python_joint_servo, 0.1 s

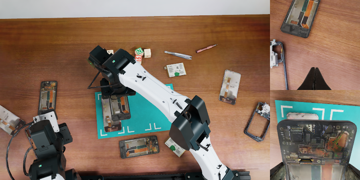R joints 46 132 126 -80 -2 38, 316 89 127, 1 6 -100, 14 -99 -6, 70. L joints 16 36 16 -29 -2 -1, 206 316 89, 61 21 -76, 32 -95 -1, 0. Camera 37 46 907, 35 -3 -94, -3 -100 1
right.servo_j([0.799, 2.308, 2.197, -1.400, -0.027, 0.671])
right.gripper.move(0.070)
left.servo_j([0.280, 0.621, 0.279, -0.503, -0.035, -0.016])
left.gripper.move(0.000)

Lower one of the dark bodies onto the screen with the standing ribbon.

right.servo_j([0.853, 2.389, 2.387, -1.467, -0.001, 0.741])
right.gripper.move(0.063)
